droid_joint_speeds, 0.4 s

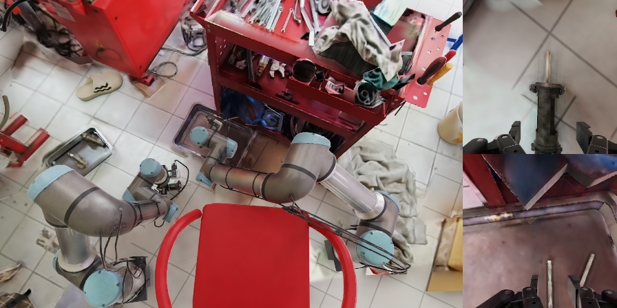R joints -34 -148 -72 -54 68 -80, 606 25 90, 27 -25 -93, -68 -74 0, 39. L joints 50 -59 134 -166 -90 -129, 409 298 85, 0 -1 -100, -100 0 0, 68. Camera 64 29 1454, 32 -4 -95, -14 -99 0

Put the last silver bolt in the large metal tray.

[0.00, 0.00, 0.00, 0.00, 0.00, 0.00, 0.55, 0.00, 0.00, 0.00, 0.00, 0.00, 0.00, 0.23]
